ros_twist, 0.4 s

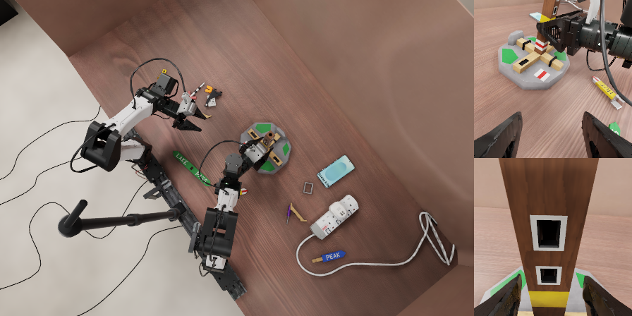R 410 3 120, 96 11 -25, 11 -99 0, 47. L 255 199 154, 48 -80 -37, -77 -58 26, 49. Camera 181 -132 1406, 8 12 -99, 81 -58 0

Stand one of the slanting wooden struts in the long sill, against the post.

right_twist: {linear: {x: -0.001, y: 0.003, z: 0.000}, angular: {x: 0.01, y: -0.01, z: -0.01}}
right_gripper: {position: 0.048}
left_twist: {linear: {x: 0.000, y: 0.000, z: 0.000}, angular: {x: 0.00, y: 0.00, z: 0.00}}
left_gripper: {position: 0.050}
